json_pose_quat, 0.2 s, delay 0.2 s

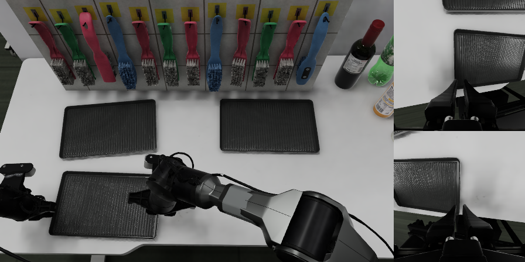R 194 117 69, 0 21 -98, -2 -98 -20, 14. L 181 389 65, 9 -21 -97, -2 -98 21, 14. Camera -6 -2 853, 46 4 -89, 3 -100 -3
{"right": {"position": [0.194, 0.117, 0.069], "rotation": [0.103, -0.995, 0.011, 0.002], "gripper": 0.014}, "left": {"position": [0.181, 0.389, 0.065], "rotation": [0.107, 0.993, -0.007, 0.047], "gripper": 0.014}}

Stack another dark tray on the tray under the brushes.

{"right": {"position": [0.192, 0.122, 0.052], "rotation": [0.105, -0.994, 0.013, 0.000], "gripper": 0.013}, "left": {"position": [0.183, 0.391, 0.051], "rotation": [0.105, 0.993, -0.005, 0.054], "gripper": 0.013}}
